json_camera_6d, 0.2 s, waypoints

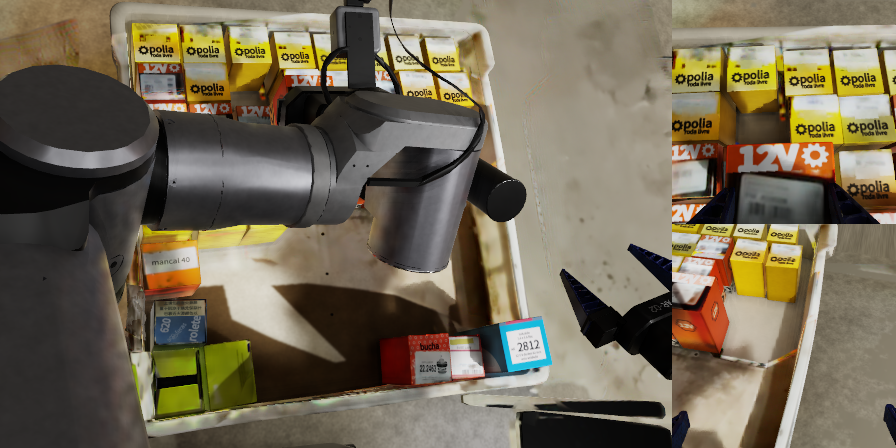R 312 45 750, -43 -63 64, 90 -26 34, 103. L -26 -143 720, -33 -44 83, 94 -6 34, 50. Camera 845, 31 -24 -92
{"right": {"position": [0.312, 0.045, 0.750], "rotation": [0.047, -0.728, -0.683, 0.902, -0.263, 0.343], "gripper": 0.103}, "left": {"position": [-0.026, -0.143, 0.720], "rotation": [0.097, -0.895, -0.435, 0.939, -0.062, 0.337], "gripper": 0.050}}

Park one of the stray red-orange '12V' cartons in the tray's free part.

{"right": {"position": [0.312, 0.045, 0.750], "rotation": [0.047, -0.728, -0.683, 0.902, -0.263, 0.343], "gripper": 0.103}, "left": {"position": [0.020, -0.055, 0.712], "rotation": [0.135, -0.896, -0.423, 0.945, -0.011, 0.326], "gripper": 0.044}}
